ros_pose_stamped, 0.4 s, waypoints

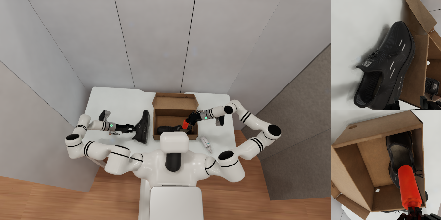R 327 -90 258, 11 60 -79, -98 18 -1, 6. L 286 272 154, 19 -75 -63, 26 -58 77, 42. Camera -172 40 1329, 47 1 -88, 5 -100 2
right_pose: {position: {x: 0.3272, y: -0.0900, z: 0.2580}, orientation: {x: -0.607, y: 0.725, z: 0.207, w: 0.251}}
right_gripper: {position: 0.0060}
left_pose: {position: {x: 0.2858, y: 0.2720, z: 0.1537}, orientation: {x: 0.889, y: 0.158, z: 0.028, w: 0.429}}
left_gripper: {position: 0.0417}

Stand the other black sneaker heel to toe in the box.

right_pose: {position: {x: 0.3299, y: -0.0917, z: 0.2456}, orientation: {x: -0.607, y: 0.726, z: 0.206, w: 0.250}}
right_gripper: {position: 0.0000}
left_pose: {position: {x: 0.2853, y: 0.2710, z: 0.1422}, orientation: {x: 0.887, y: 0.160, z: 0.023, w: 0.432}}
left_gripper: {position: 0.0620}
